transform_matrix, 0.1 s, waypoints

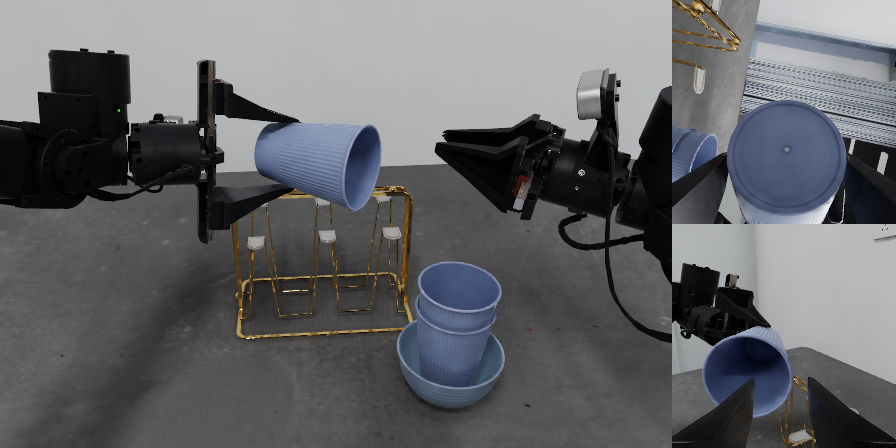R 266 -115 290, 50 86 11, 87 -50 -3, 30. L 318 43 264, 28 -95 -15, 20 -10 97, 63. Camera -199 37 482, 86 -8 -50, -9 -100 0
right matrix: -0.031 0.865 0.500 0.266 -0.108 -0.500 0.859 -0.115 0.994 -0.027 0.109 0.290; gripper: 0.030
left matrix: 0.940 0.201 0.277 0.318 0.301 -0.099 -0.948 0.043 -0.163 0.975 -0.154 0.264; gripper: 0.063

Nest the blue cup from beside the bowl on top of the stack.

right matrix: -0.056 0.878 0.475 0.270 -0.155 -0.478 0.865 -0.107 0.986 -0.025 0.163 0.293; gripper: 0.031
left matrix: 0.931 0.240 0.275 0.315 0.287 -0.016 -0.958 0.040 -0.225 0.971 -0.084 0.270; gripper: 0.023
